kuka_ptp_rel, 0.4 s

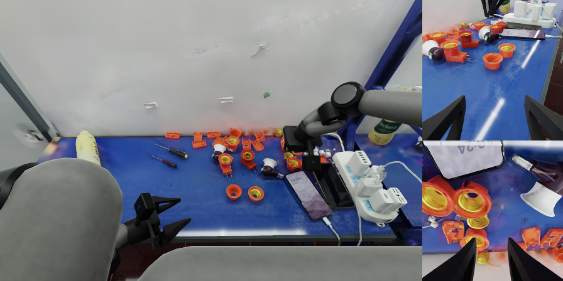R joints -56 48 -67 -86 -71 -44 -32, 517 -201 77, 25 7 -97, -5 100 6, 31. L joints 1 84 -57 -115 24 -47 -9, 308 135 74, 50 -85 -17, -87 -50 -1, 59. Torso joints 633. Base. Camera 66 60 586, 69 0 -72, 0 -100 0

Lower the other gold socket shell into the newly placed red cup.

R: PTP_REL {A1 -0.22, A2 -4.59, A3 2.21, A4 6.84, A5 -10.55, A6 -5.71, A7 6.90}
R: GRIP(34.0)
L: GRIP(59.5)
